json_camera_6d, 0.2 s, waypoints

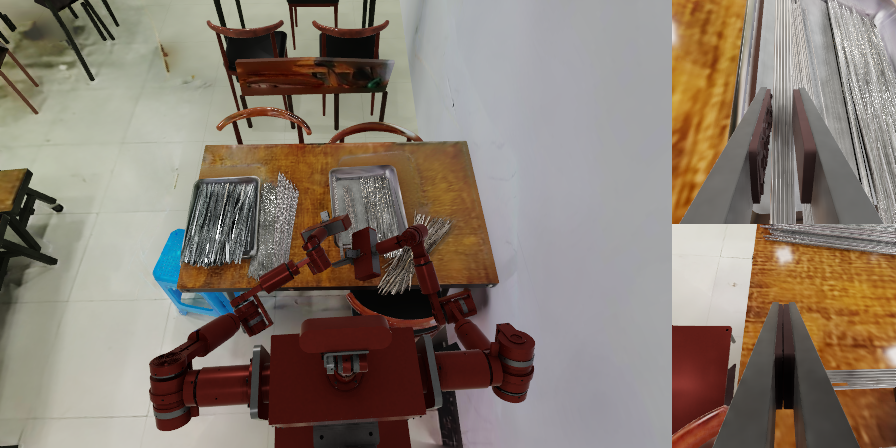R 2 143 1286, -73 33 59, -4 -89 45, 0. L 2 -19 1389, 27 -27 92, 89 -31 -35, 11. Camera 1287, 0 -50 -87
{"right": {"position": [0.002, 0.143, 1.286], "rotation": [-0.679, -0.305, -0.668, -0.043, -0.892, 0.451], "gripper": 0.000}, "left": {"position": [0.002, -0.019, 1.389], "rotation": [-0.377, -0.912, -0.159, 0.886, -0.306, -0.348], "gripper": 0.011}}

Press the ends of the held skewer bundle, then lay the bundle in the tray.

{"right": {"position": [0.002, 0.148, 1.283], "rotation": [-0.685, -0.312, -0.658, -0.034, -0.889, 0.456], "gripper": 0.000}, "left": {"position": [0.011, -0.018, 1.399], "rotation": [-0.381, -0.912, -0.150, 0.882, -0.311, -0.353], "gripper": 0.000}}
